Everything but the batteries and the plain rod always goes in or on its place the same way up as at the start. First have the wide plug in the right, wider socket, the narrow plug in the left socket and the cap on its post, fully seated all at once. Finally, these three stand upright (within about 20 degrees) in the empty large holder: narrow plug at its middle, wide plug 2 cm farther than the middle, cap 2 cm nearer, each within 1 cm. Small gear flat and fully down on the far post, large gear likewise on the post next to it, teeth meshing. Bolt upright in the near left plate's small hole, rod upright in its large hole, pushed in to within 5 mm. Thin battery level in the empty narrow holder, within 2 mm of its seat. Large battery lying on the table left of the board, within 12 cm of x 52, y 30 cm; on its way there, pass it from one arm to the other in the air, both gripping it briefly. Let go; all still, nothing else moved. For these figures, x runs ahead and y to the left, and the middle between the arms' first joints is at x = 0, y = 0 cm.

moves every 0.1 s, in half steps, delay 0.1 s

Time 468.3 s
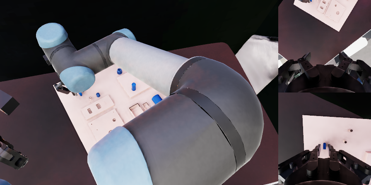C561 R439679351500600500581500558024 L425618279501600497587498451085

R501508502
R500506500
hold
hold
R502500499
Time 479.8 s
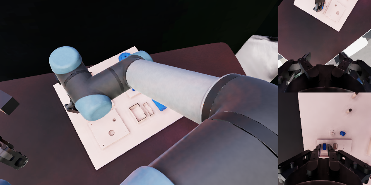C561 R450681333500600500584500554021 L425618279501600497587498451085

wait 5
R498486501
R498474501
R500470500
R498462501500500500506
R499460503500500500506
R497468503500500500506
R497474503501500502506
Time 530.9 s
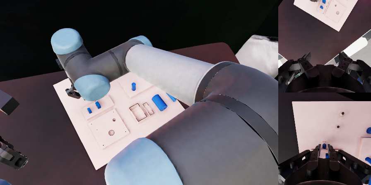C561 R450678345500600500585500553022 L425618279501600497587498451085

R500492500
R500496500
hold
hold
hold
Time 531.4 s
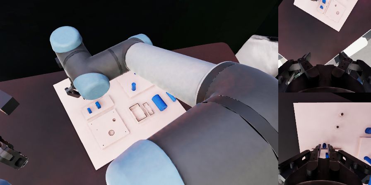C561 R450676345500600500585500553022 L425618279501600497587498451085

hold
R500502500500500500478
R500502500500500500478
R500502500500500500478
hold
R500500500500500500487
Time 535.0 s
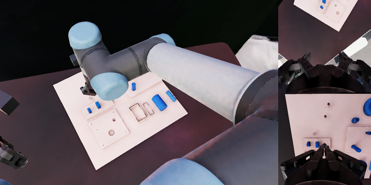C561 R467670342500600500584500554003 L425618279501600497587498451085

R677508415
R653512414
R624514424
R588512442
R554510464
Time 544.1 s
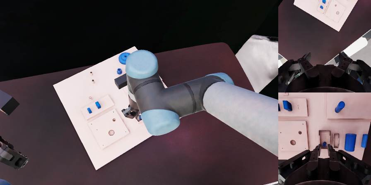C561 R497675326500600500585500553022 L425618279501600497587498451085

R291490547
R240496538
R284500524
R287504507
R328508496
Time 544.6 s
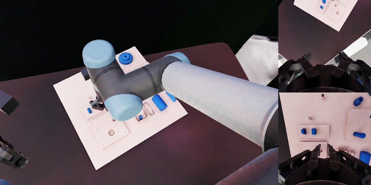C561 R469674332500600501585500553022 L425618279501600497587498451085

R379508493
R423508494
R458506494
R481506497
R490506498
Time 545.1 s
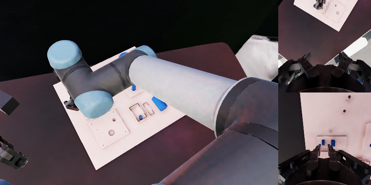C561 R451674332500600501585500553022 L425618279501600497587498451085

R497506499
R499506498
R499504498
R499504498
R499504498
R500504500
R502506499
R502506499
R502504499
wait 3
R500506500
R501510502
R499512503
R499514503
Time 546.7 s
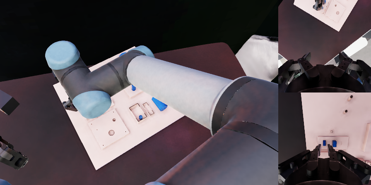C561 R451675332501600500585499553022 L425618279501600497587498451085

R499512503
R499512503
R499512503
R499510503
R499510503
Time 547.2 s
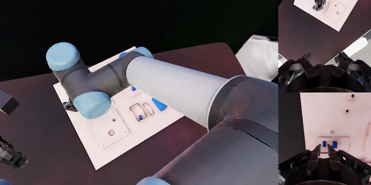C561 R450676332501600500585499553022 L425618279501600497587498451085

R499510503
R499510503
R499508503
R499508503
R499506503
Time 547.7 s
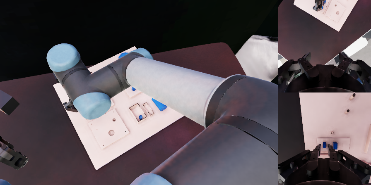C561 R450678332501600500585499553022 L425618279501600497587498451085

R499506503
R499508503
R499508503
R499506503
R501504502
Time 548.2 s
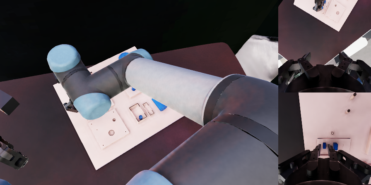C561 R450679333501600500585499553022 L425618279501600497587498451085

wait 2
R501500502
R501498502
R500498500500500500478
R500498500500500500478
R500498500500500500478
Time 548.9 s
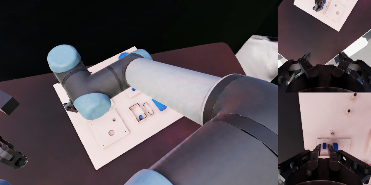C561 R450679333501600500585499553022 L425618279501600497587498451085

R501498502
R501498502501500502487
R501498502501500502492
R501498502501500502492
R502500499500500500492
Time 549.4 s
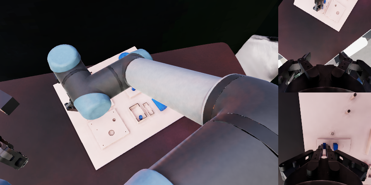C561 R450679333500600500585500553009 L425618279501600497587498451085

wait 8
R500494500
R499490503
R499478503
R497468503
R497458503
R497452503
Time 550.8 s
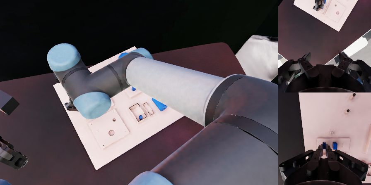C561 R450677333501600500584499553009 L425618279501600497587498451085

R497450503
R495460504
R495470504
R496480506
R496486506
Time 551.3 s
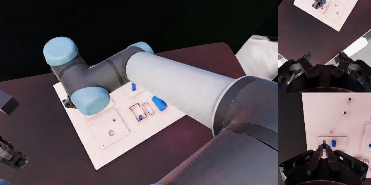C561 R450672332501600500584499553009 L425618279501600497587498451085

R495490504
R495492504
R495494504
R495494504
R495494504
R495494504
R497496503
R499496503
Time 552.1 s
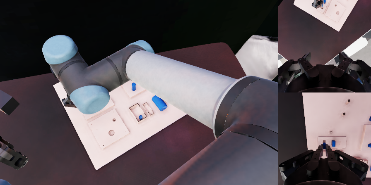C561 R450671333501600500585499553009 L425618279501600497587498451085

hold
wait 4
R503502501498504501492
R512500502498512501492
R525500502500524500492
R543498503500540500492
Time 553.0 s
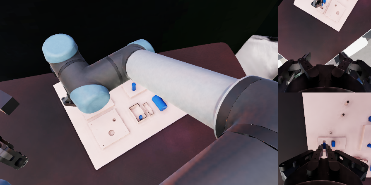C561 R450670333500600500585500552009 L425618279501600497587498451085

R561500504500556500492
R579500505500572500492
R593500503500586500492
R604500503500596500492
R611500500498604501492
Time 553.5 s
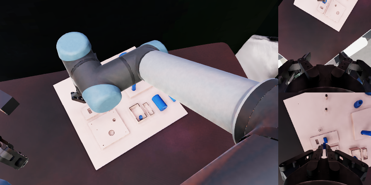C561 R459670334500600500597500524009 L425618279501600497587498451085

R616500496498610501492
R618502490498614501492
R618504486497616499492
R615504483499614498492
R609506479499608498492
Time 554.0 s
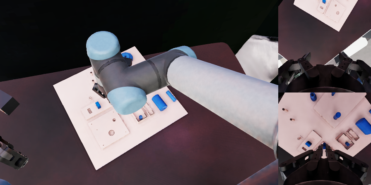C561 R476669334500600500595500468009 L425618279501600497587498451085

R600506479500602500492
R591508478500592500492
R578508479500580500492
R564508481498566501492
R546508485498548501492
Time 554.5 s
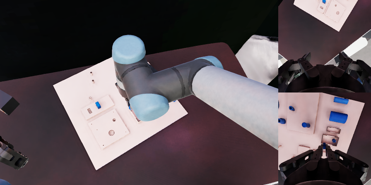C561 R490669332500600501567501426009 L425618279501600497587498451085

R529506487497530499492
R518506490499518498492
R510504493499508498492
R507504495
R505504496
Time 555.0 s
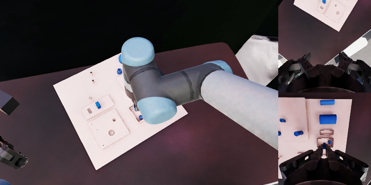C561 R495670331500600500554500416009 L425618279501600497587498451085

R503504497
R503504497
R503504497
R503504497
R501504497
R501504497
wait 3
R500506500
R502512499
R502518499
R502522499
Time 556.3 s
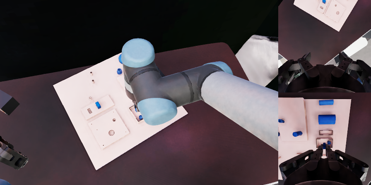C561 R495670330500600500553500416009 L425618279501600497587498451085

R500518500
R500518500
R500518500
R500516500
R500516500
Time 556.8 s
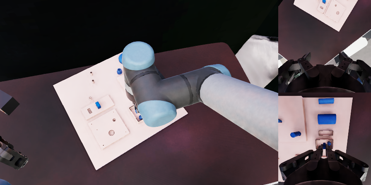C561 R495673330500600500553500415009 L425618279501600497587498451085

R500516500
R500516500
R500514500
R500514500
R500512500
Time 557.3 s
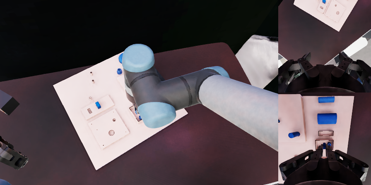C561 R495675330500600500553500415009 L425618279501600497587498451085

R500512500
R499512498
R499512498
R499510498
R500510500
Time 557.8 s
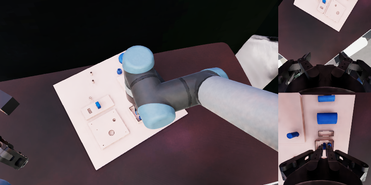C561 R495676330500600500553500415009 L425618279501600497587498451085

R500510500
R500510500
R500510500
R500510500
R500508500
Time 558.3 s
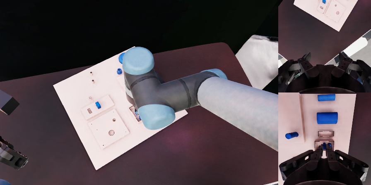C561 R495678330500600500553500415009 L425618279501600497587498451085

R500506500
R500506500
R500506500
R500504500
hold
R500502500
hold
R502500499
R502500499
R502502499
R500502500498500501514
R500500500498500501506
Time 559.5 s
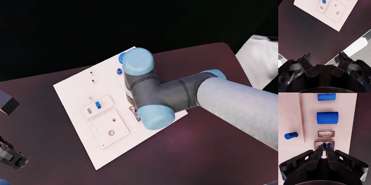C561 R495678330500600500553500415009 L425618279501600497587498451085

R500500500498500501506
R502500499500500500506
R500500500
R500500500
hold
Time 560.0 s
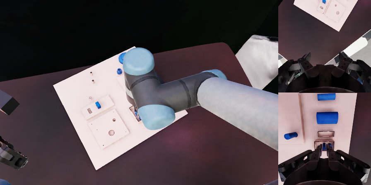C561 R495678330500600500553500415015 L425618279501600497587498451085

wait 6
R499490498
R499482498
R500476500
R498474501
R499476503500500500519
R499480503500500500519
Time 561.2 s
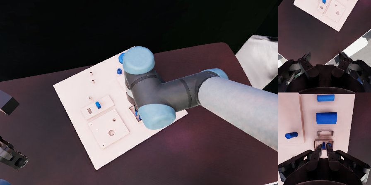C561 R496677330500600500553500415015 L425618279501600497587498451085

R499486503500500500519
R499490503500500500519
R497492503501500502510
R498492505
R498494505
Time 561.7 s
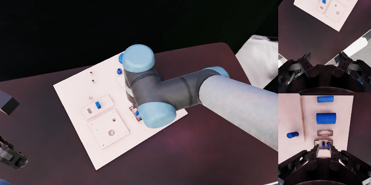C561 R496675330500600500553499415033 L425618279501600497587498451085

R498494505
R500494504
R500494504
R500494504
R500496504
R500496504
R500496504
R499496503
R499496503
R499496503
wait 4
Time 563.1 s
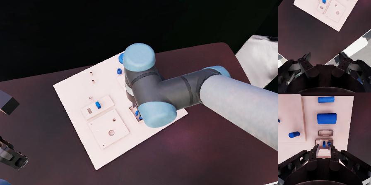C561 R495674330499600500553500415033 L425618279501600497587498451085

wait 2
R481502506
R430500524
R362500538
R297502544
R265506536
R286510523
R341512510
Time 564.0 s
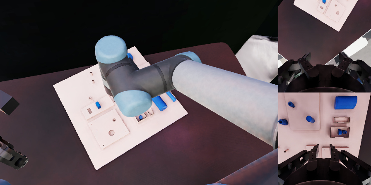C561 R475673336499600500553501415033 L425618279501600497587498451085

R400510502
R446510497
R474508496
R488506497
R494506496
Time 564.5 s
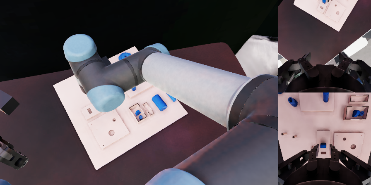C561 R459674337499600500553501415033 L425618279501600497587498451085

R497506497
R498506496
R498506496
R498506496
R498506496
R498506496
R498506496
R499504498
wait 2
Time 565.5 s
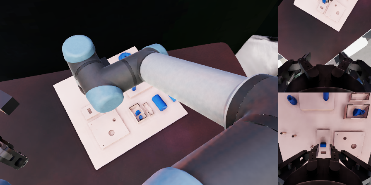C561 R459675337500600500553500415033 L425618279501600497587498451085

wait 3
R499502503
R499506503
R499508503
R497510503
R497510503
R497510503
R497510503
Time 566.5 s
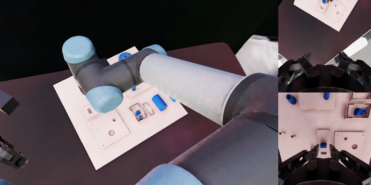C561 R458676337500600500553500415033 L425618279501600497587498451085

R499508503
R499508503
R499508503
R499508503
R499508503
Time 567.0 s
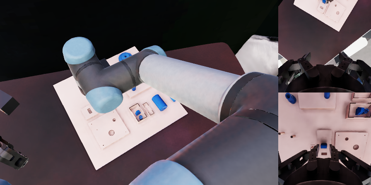C561 R458677337500600500553500415033 L425618279501600497587498451085

R499508503
R499508503
R499508503
R499506503
R498504501
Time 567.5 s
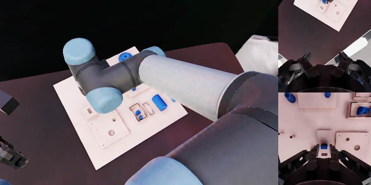C561 R458679337500600500553500415033 L425618279501600497587498451085

hold
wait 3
R500498500
R500498500500500500467
R500498500500500500467
R500498500500500500467
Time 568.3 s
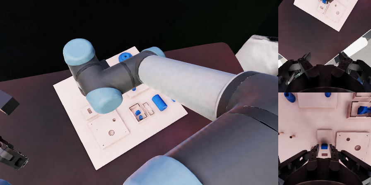C561 R458679338500600500553500415033 L425618279501600497587498451085

hold
R500498500500500500476
R502500499500500500481
R500500500500500500481
R500500500500500500481
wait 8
R500496500
R501492502
R501480502
R501468502
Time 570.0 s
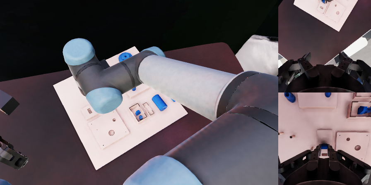C561 R458679338500600500553500415019 L425618279501600497587498451085

R501464502
R501470502
R501478502
R501486502
R501490502
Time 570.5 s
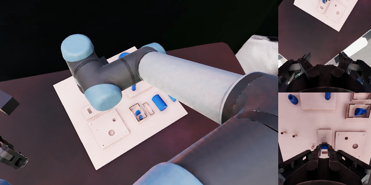C561 R458675338500600500553500415019 L425618279501600497587498451085

R501494502
R501496502
hold
hold
hold
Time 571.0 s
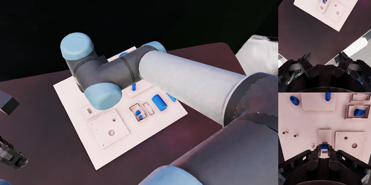C561 R458674338500600500553500416019 L425618279501600497587498451085

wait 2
R504500500500494500490
R509500500500488500490
R515498500500480500490
R523498499499470498490
R532496499499462498490
R539494499499454498490
R547494497500446500490
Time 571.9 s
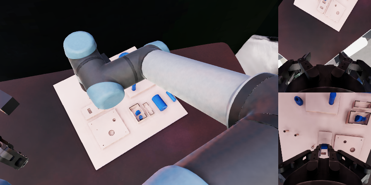C561 R460673338500600500563500422019 L425618279501600497587498451085

R551494497500440500490
R557494495500434500490
R559492494500428500490
R562492493500424500490
R564492492500422500490
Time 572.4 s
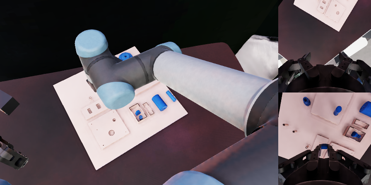C561 R468672339500600500584500446019 L425618279501600497587498451085

R564492492499420498490
R565494489499418498490
R565494489499418498490
R564494487498418501490
R562496486498420501490
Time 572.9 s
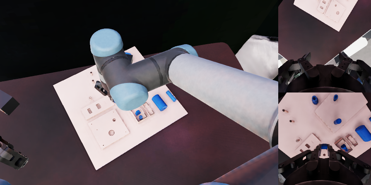C561 R477670338500600500599500485019 L425618279501600497587498451085

R559496485498422501490
R556498484500426500490
R552498484500430500490
R548498486500436500490
R544498485500442500490
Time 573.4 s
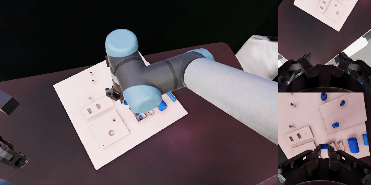C561 R486669336500600500597500525019 L425618279501600497587498451085

R538500488500448500490
R532500488500456500490
R526502489500466500490
R518502492499476498490
R512502493497484499490
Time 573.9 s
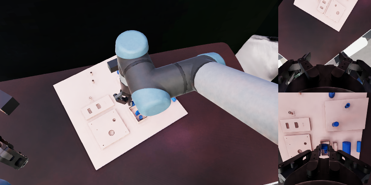C561 R492669335500600501587500550019 L425618279501600497587498451085

R507502495497492499490
R504502494
R502502495
R500502496
hold
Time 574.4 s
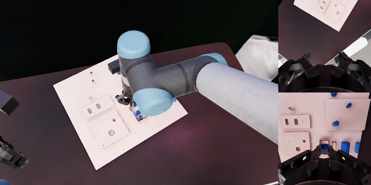C561 R493669334500600500585500553019 L425618279501600497587498451085

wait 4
R501508497
R501514497
R499520498
R499524498
R500522500
R500522500
R500522500
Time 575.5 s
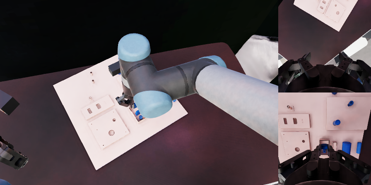C561 R493671334500600500585500553019 L425618279501600497587498451085

R500520500
R500520500
R500520500
R500520500
R500518500
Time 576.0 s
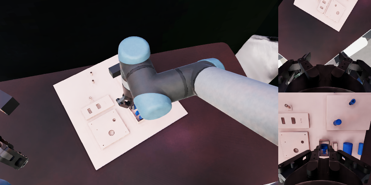C561 R493674334500600500585500553019 L425618279501600497587498451085

R500518500
R500516500
R500516500
R500514500
R500514500
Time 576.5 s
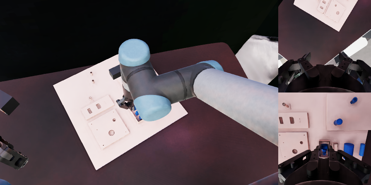C561 R493675334500600500585500553019 L425618279501600497587498451085

R500514500
R498512501
R498512501
R499512503
R498512501
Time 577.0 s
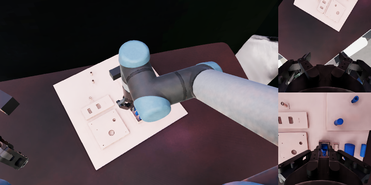C561 R493677334500600500585500553019 L425618279501600497587498451085

R500512500
R500512500
R500510500
R500510500
R500508500
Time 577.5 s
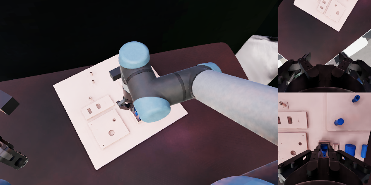C561 R493678334500600500585500553019 L425618279501600497587498451085

R500506500
R500502500
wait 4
R500502500500500500514
R500502500500500500508
R500502500500500500508
